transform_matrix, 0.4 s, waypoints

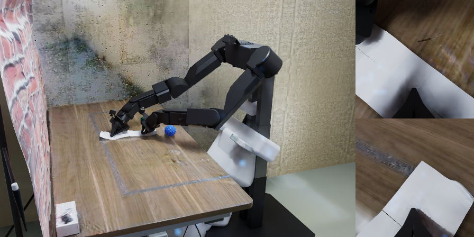R 689 -191 15, 67 42 -61, 53 -85 -1, 0. L 520 -171 14, 38 -57 -73, -84 -54 -2, 0. Camera 997 1682 791, -33 -88 -34, -94 35 0
right matrix: 0.523 0.527 0.670 0.689 0.319 -0.850 0.420 -0.191 0.790 -0.006 -0.612 0.015; gripper: 0.000
left matrix: 0.386 -0.841 0.380 0.520 -0.619 -0.541 -0.569 -0.171 0.684 -0.016 -0.729 0.014; gripper: 0.000

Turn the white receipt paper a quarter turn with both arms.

right matrix: 0.528 0.535 0.660 0.687 0.328 -0.845 0.422 -0.185 0.783 -0.006 -0.622 0.046
left matrix: 0.388 -0.847 0.364 0.513 -0.619 -0.532 -0.578 -0.177 0.683 -0.001 -0.731 0.047
